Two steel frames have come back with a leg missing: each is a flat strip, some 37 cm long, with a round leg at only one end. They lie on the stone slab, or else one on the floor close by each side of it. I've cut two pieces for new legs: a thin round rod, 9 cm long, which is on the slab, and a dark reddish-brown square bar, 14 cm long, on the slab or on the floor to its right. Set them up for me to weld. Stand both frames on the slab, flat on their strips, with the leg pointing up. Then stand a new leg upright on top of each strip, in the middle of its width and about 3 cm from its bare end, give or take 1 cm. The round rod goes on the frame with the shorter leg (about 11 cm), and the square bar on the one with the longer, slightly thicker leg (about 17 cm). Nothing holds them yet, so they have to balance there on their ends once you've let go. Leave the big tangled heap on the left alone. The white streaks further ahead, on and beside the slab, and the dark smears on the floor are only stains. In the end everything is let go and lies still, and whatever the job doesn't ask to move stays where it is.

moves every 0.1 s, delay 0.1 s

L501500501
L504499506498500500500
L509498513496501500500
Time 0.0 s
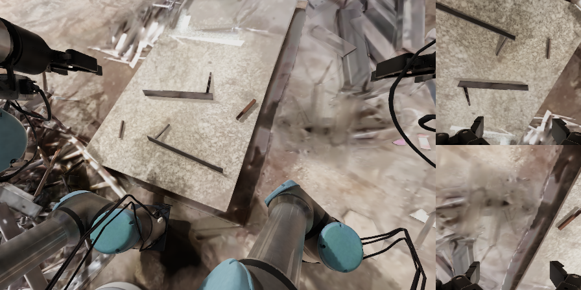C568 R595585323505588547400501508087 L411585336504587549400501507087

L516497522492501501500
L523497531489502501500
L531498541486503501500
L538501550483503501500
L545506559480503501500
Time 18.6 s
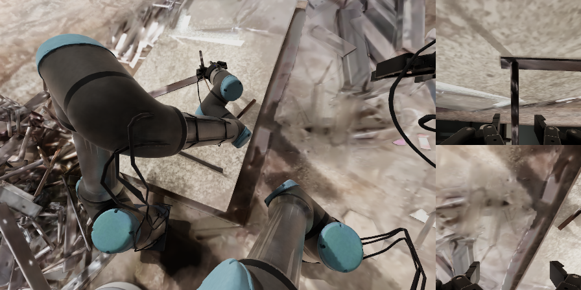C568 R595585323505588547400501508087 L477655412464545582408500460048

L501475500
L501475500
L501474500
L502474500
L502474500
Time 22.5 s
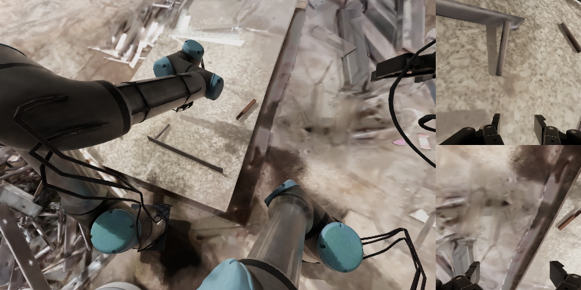C568 R595585323505588547400501508087 L433679365454585475419471552048

L476483429462499490500
L482483443470498491500
L488486459478498493500
L493490474486499496500
L496494485492499497500
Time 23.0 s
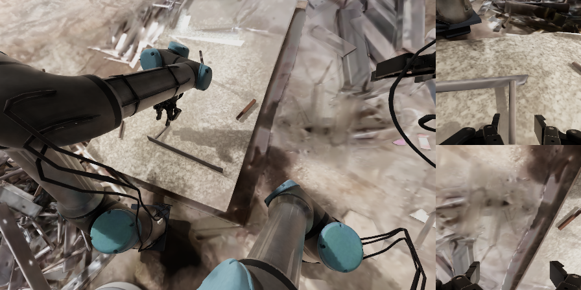C568 R595585323505588547400501508087 L427675347461576447418497556048

L498497492496500499500
L498499496
L499499498
hold
hold
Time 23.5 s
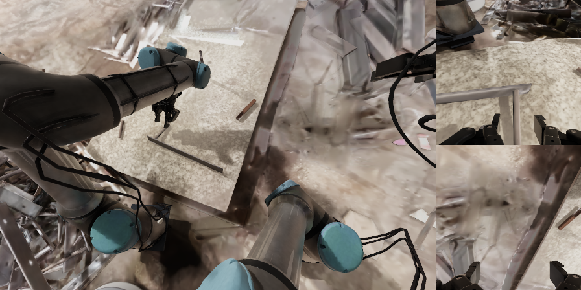C568 R595585323505588547400501508087 L427674344462574445418500557048

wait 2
L497505497
L495510494
L493514491
L493514491
L493514491
L493513491
L493513492
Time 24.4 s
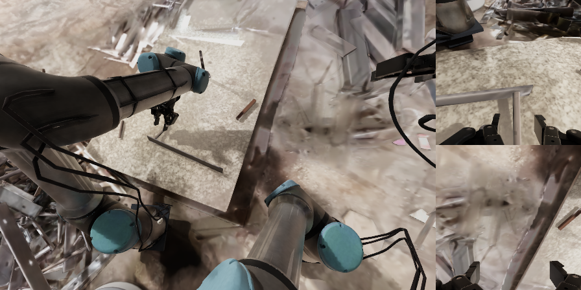C568 R595585323505588547400501508087 L425678342462574444417500556048

L493512492
L494511493
L495510493
L495510494
L496509494
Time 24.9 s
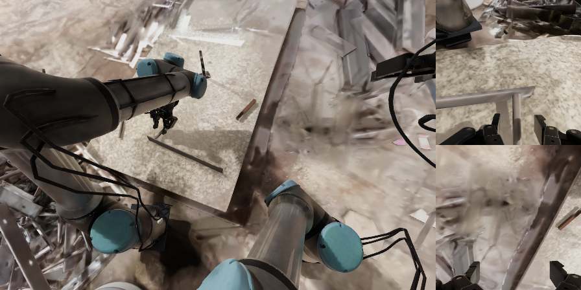C568 R595585323505588547400501508087 L423681340462574444417500556048

L496508495
L496507495
L497505497
L497505497
L498505498
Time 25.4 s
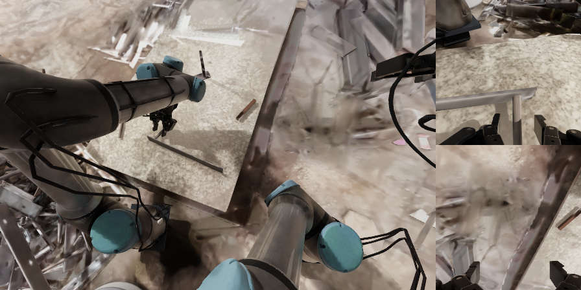C568 R595585323505588547400501508087 L422683338462574444417500556048

L498505498
L498505498
L498504498
L498504497
L498504497
